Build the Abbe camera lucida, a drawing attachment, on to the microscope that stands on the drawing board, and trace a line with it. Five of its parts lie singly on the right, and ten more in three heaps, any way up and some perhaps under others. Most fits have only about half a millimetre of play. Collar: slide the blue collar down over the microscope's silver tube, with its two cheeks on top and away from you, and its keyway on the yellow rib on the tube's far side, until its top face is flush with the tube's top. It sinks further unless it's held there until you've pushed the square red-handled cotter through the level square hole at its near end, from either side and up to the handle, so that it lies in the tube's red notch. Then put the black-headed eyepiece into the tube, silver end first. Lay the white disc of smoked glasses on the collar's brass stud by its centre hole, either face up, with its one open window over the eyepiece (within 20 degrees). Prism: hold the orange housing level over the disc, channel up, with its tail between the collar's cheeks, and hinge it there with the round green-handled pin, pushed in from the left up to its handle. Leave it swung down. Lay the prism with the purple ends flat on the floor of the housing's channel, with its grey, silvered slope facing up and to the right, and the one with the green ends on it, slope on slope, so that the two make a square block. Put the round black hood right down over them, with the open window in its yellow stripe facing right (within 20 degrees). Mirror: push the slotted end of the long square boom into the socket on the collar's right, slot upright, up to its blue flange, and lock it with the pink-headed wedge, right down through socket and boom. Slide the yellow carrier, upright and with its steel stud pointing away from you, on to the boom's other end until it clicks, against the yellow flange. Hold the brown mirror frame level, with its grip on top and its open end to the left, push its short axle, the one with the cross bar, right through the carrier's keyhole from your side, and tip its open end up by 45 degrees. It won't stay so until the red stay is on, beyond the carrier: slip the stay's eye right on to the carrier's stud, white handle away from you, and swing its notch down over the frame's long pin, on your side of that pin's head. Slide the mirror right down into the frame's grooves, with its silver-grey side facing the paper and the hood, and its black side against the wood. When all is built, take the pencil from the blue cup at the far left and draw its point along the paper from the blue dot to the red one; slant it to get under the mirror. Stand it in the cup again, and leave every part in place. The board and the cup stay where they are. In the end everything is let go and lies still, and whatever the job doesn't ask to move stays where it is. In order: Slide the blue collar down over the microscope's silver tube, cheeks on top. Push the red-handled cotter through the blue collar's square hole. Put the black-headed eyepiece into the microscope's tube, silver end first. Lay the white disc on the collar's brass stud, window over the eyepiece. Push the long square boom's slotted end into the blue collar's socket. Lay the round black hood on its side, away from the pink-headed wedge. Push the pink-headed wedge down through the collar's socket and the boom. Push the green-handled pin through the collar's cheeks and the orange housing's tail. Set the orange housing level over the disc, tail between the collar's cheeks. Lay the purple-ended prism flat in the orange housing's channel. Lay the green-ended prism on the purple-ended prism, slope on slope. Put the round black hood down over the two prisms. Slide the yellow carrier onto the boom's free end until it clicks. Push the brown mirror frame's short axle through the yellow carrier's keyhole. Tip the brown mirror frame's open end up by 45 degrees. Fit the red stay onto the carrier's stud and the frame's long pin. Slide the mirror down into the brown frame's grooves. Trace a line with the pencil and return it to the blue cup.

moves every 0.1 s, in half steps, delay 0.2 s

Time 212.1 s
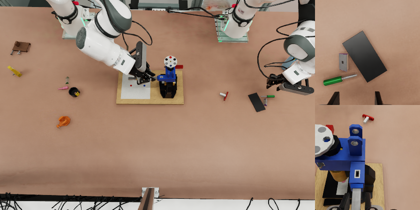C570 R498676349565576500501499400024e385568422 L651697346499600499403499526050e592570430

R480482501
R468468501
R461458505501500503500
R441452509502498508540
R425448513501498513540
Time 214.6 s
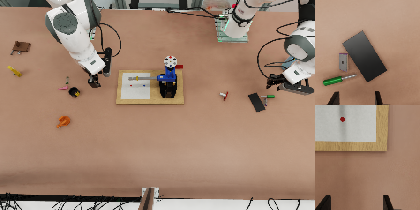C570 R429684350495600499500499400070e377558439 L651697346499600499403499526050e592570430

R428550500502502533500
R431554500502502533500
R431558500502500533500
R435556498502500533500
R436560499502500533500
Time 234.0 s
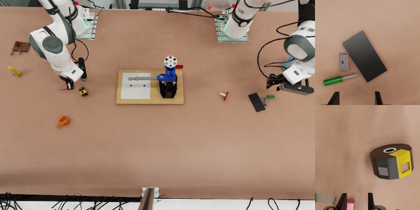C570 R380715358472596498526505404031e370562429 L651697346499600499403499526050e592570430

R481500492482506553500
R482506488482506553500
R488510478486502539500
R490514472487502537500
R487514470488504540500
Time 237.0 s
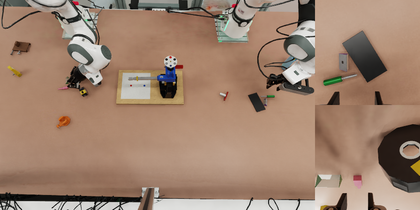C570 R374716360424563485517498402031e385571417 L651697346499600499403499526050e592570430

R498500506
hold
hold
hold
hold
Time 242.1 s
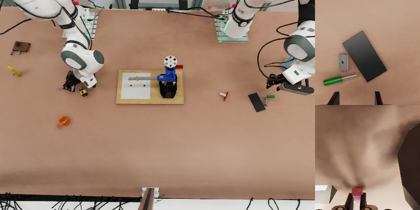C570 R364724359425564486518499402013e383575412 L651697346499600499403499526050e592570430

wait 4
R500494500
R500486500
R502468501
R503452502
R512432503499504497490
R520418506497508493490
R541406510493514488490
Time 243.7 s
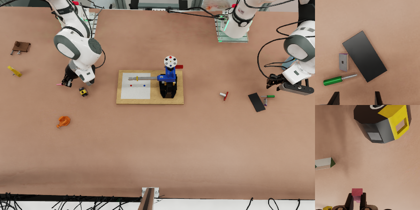C570 R374705357431571486508488401013e380564428 L651697346499600499403499526050e592570430

R607426505476534467490
R612432502477534466490
R616434498475534465490
R620436493475536465490
R614442494479534467490
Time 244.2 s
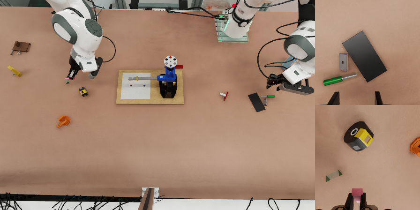C570 R392690358443581485486473405013e378558442 L651697346499600499403499526050e592570430

R608448492479532470490
R593460494484526473490
R590462494486526474490
R593464494486526474490
R588464493488524475490
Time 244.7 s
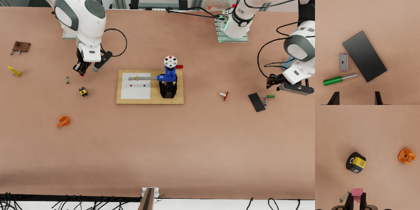C570 R410679357456587480465463414013e378556449 L651697346499600499403499526050e592570430

R594462495486524474490
R597462494484526473490
R592464496486526474490
R593464497487526472490
R599464496487526472490
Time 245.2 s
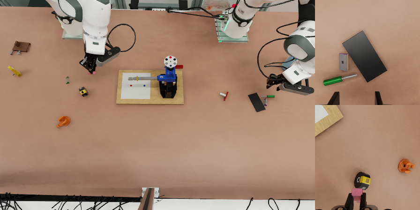C570 R425673356466590475448459425013e378555452 L651697346499600499403499526050e592570430

R592466496488524475490
R596466496489524473490
R601466495487526472490
R594470495489524473490
R597472494489524473490
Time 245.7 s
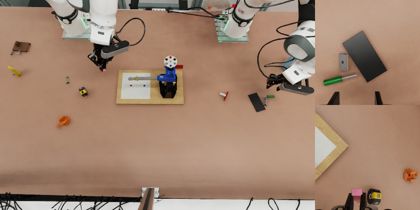C570 R440666355475591468433460438013e379555453 L651697346499600499403499526050e592570430

R601474492489526473490
R596478489489524476490
R601478485488524475490
R607482479486524474490
R601486478487522477490
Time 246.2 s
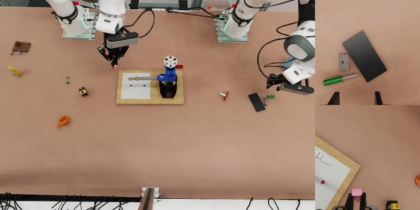C570 R455659356484591461419465452013e380555454 L651697346499600499403499526050e592570430

R604488477487522477490
R609488476485522476490
R602490476487522477490
R606492477487522477490
R612494475486524474490
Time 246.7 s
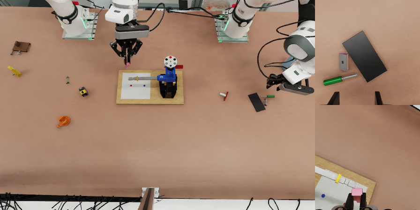C570 R470655355491587452409473467013e383556451 L651697346499600499403499526050e592570430

R605496476487522477490
R609500476488522475490
R610504474488524475490
R599506474488524478490
R593512475489522481490
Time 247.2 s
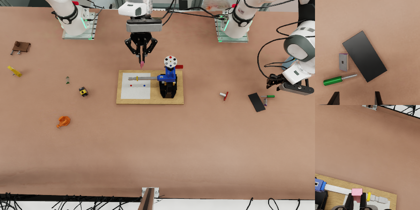C570 R487652355498582442403484481013e388559446 L651697346499600499403499526050e592570430

R584516474490522482490
R574516475493520486490
R561522473493518488490
R549526473496516492490
R538524472497512493490
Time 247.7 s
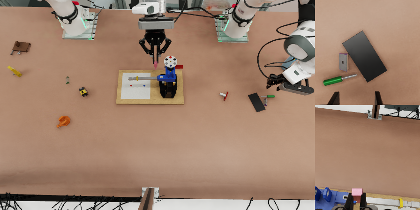C570 R501653355501577436400495492013e395563440 L651697346499600499403499526050e592570430

R526526474498510496490
R519524474499508497490
R514522476499508497490
R513524477501506498490
R514524478501506498490
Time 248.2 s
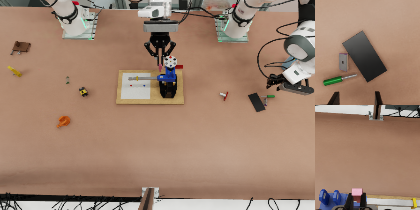C570 R505656354501575434400498496013e399565437 L651697346499600499403499526050e592570430

R513522480e524518485
R515522481e523518487
R517520482
R517518485
R517516485
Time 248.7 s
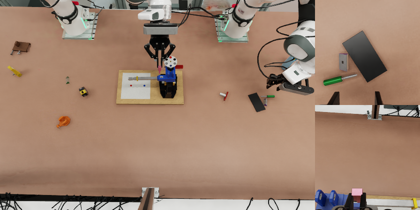C570 R504659353500575434400497497013e400566437 L651697346499600499403499526050e592570430

R517514482
R517514482
R515514484
R512512489
R507506493
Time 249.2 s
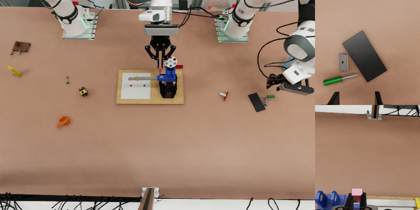C570 R505660352500575434400498498013e401567436 L651697346499600499403499526050e592570430

hold
R497494501
R496494502
R495494504
R493496503
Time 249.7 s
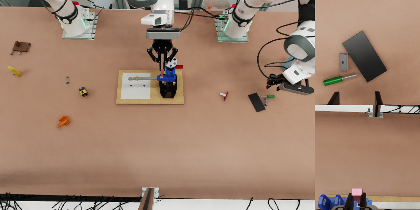C570 R507661351500576435400499499013e402568434 L651697346499600499403499526050e592570430

R493496503
R493496503
R493496503
R493496503
R493496503
R493498503
R493500503
R493502503
R495502504
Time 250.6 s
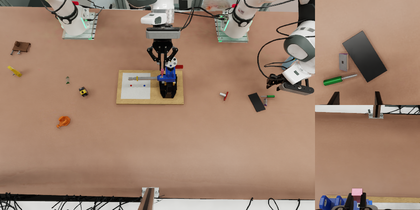C570 R507660351501576435400500499013e402568434 L651697346499600499403499526050e592570430

R496502502
hold
hold
hold
hold
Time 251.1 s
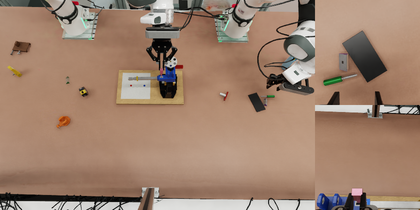C570 R506661351500576435400499499013e402568435 L651697346499600499403499526050e592570430

hold
R500502500
R500506500
R500508500
R500510500
R500510500501502498490
R501510498
R501512498
R502514497
R504514498
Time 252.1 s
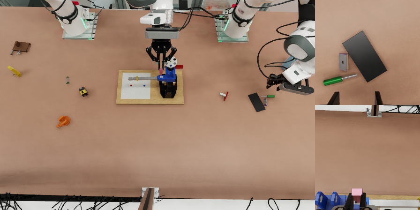C570 R506662352500576435400498499013e402568435 L651697346499600499403499526050e592570430

R505516496
R506516494
R506518494
R509520494
R509518494
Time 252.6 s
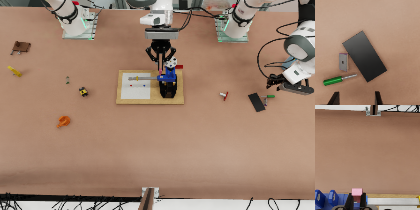C570 R505663352499576435400498499013e402568435 L651697346499600499403499526050e592570430

R510516492
R512514493
R512512493
R512512493
R512512493
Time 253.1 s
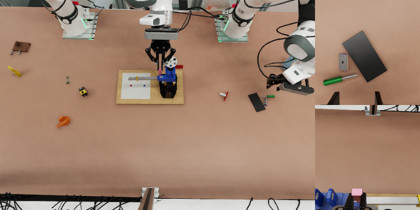C570 R505664352499576435400498500013e402568435 L651697346499600499403499526050e592570430

R512512493
R511512495
R511512495
R507512497
R506512499
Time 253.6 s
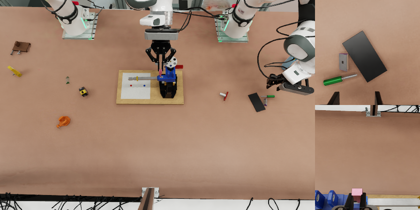C570 R505664351499575434400499500013e402568434 L651697346499600499403499526050e592570430

R502508501
R500494500
R500480500
R497476501
R496480502
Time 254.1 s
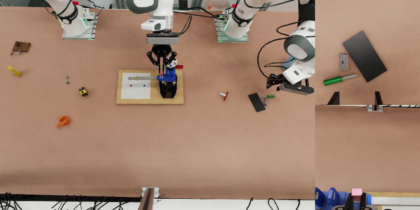C570 R507668351500577436400499499013e404570432 L651697346499600499403499526050e592570430

R493482503
R493486503
R493486503
R493490503
R493494503
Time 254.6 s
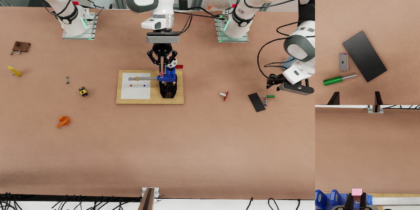C570 R507666351500576435400500499013e403570433 L651697346499600499403499526050e592570430

R492500502
R492506502
R492512504
R495514504
R496510502
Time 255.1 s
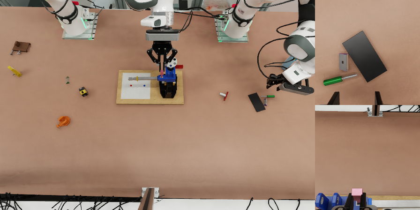C570 R507664351500575434400500500013e403569434 L651697346499600499403499526050e592570430

R499506502
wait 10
R500506500
R500510500
R501516498
R501520498
R503524499
